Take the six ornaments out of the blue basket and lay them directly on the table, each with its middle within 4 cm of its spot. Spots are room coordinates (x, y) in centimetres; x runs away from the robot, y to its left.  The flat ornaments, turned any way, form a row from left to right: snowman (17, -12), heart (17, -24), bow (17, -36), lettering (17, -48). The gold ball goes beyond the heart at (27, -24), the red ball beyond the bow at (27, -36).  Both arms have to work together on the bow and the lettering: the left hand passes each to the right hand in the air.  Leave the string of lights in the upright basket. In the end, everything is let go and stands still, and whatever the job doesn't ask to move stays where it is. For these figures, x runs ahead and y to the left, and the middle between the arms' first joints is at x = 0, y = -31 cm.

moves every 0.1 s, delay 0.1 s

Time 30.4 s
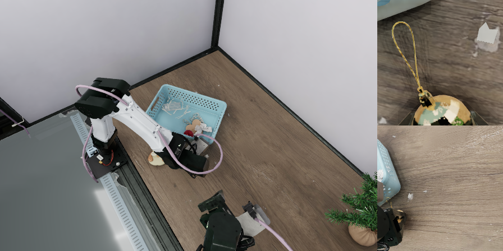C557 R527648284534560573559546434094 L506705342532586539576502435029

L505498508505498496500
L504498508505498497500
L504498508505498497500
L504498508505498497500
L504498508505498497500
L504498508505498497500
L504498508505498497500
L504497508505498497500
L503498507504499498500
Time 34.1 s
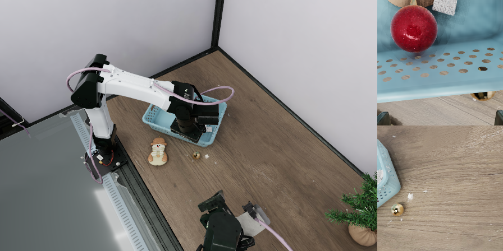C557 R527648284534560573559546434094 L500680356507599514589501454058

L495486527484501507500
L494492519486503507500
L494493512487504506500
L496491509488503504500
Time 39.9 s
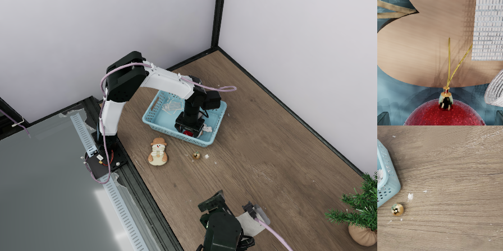C557 R527648284534560573559546434094 L499704367491598480591500459058

L499496499
L499496499500500500494
L499496499500500500494
L499496499500500500488
L499496499500500500488
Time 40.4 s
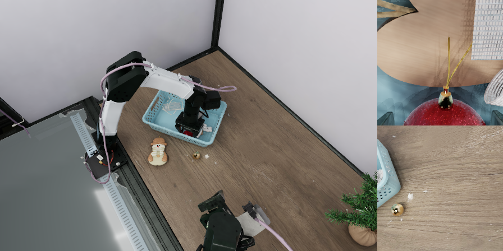C557 R527648284534560573559546434094 L499704367491598480591500459052

L499496499500500500488
L500496500500500500488
L500496500500500500488
L500496500500500500488
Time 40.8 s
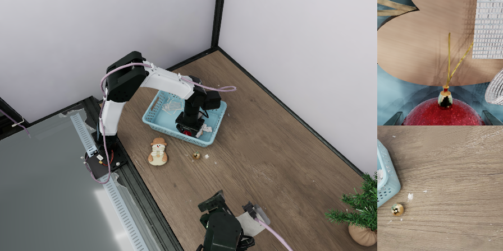C557 R527648284534560573559546434094 L499704367491597480591500459043

L500496500500500500494
L500496500500500500494
L500496500500500500494
L500496500500500500504
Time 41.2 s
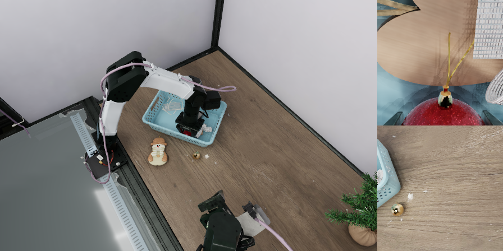C557 R527648284534560573559546434094 L498704367490597480591500459043

L501496500
L502497500
L503497501
L503497501
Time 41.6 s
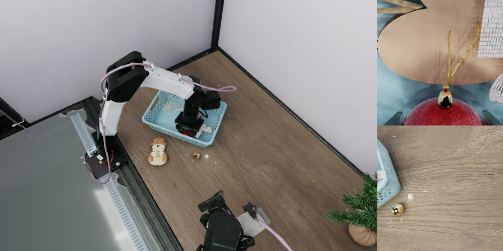C557 R527648284534560573559546434094 L498704367489597479591501459043

L503497501
L503497501
L509486506
L514474511500501498500
L516454515501505495500
L511443515502509494500
L504437508503513495500
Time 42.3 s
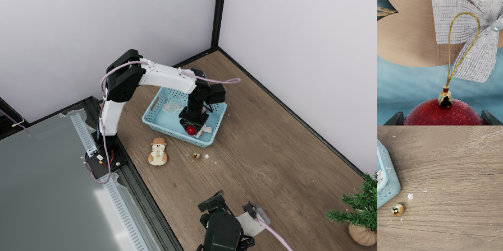C557 R527648284534560573559546434094 L503695368493598480590498457043

L502431502504517494500
L505445486504518493500
L507464473504517494500
L508482461504517496500
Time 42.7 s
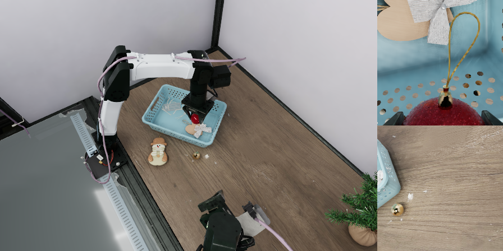C557 R527648284534560573559546434094 L507676368499598483584491446043

L508492471503512498500
L513497475504509496500
L516501475504507495500
L519506469504507494500
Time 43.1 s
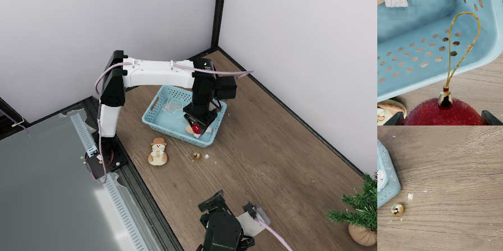C557 R527648284534560573559546434094 L508673356498599484574491434043

L518506474504505495500
L522508472503505494500
L525510473504504494500
L529513469504505493500
